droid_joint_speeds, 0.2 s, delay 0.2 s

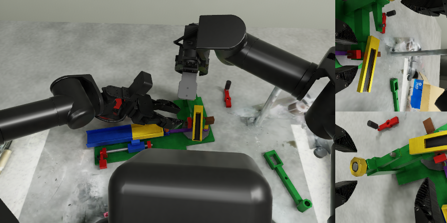R joints -90 -20 85 -75 38 -25 76, 615 -38 191, 50 -6 -86, 12 99 0, 51. L joints -77 52 -95 -103 61 13 -24, 474 6 124, 18 -83 -52, -98 -21 0, 39. Camera -20 18 833, 59 2 -81, 4 -100 0

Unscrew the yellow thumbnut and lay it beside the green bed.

[0.01, 0.01, 0.01, 0.02, 0.02, 0.00, -0.03, 0.50, 0.00, 0.00, 0.00, 0.00, 0.00, 0.00, 0.00, 0.62]
